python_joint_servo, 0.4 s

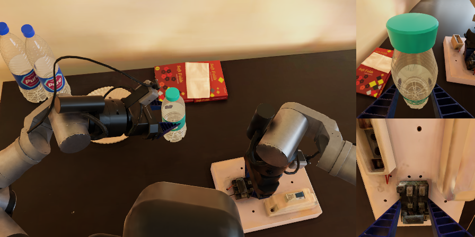R joints -95 -75 72 -117 -104 83 44, 316 -174 54, 0 1 -100, -93 -36 0, 48. L joints -42 60 -16 -121 81 54 95, 441 46 152, 46 -77 -45, -86 -51 0, 52. Camera -41 -34 994, 49 7 -87, 14 -99 0
right.servo_j([-1.654, -1.313, 1.259, -2.044, -1.820, 1.440, 0.771])
right.gripper.move(0.048)
left.servo_j([-0.740, 1.049, -0.280, -2.106, 1.415, 0.951, 1.657])
left.gripper.move(0.052)

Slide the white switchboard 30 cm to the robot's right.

right.servo_j([-1.605, -1.452, 1.259, -2.050, -1.832, 1.430, 0.668])
right.gripper.move(0.005)
left.servo_j([-0.754, 1.012, -0.322, -2.191, 1.451, 0.969, 1.681])
left.gripper.move(0.012)
